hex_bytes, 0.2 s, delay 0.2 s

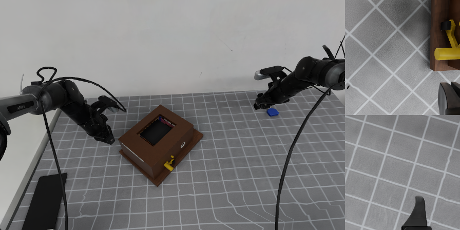R 311 503 484, -16 92 36, 94 3 33, 53. L -220 516 351, 26 97 2, 71 -18 -68, 0. Camera 597, -2 75 66, 100 3 0

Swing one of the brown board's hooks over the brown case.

7E68C18657D47C783976A7FF8047FA8087FB7FEFFF
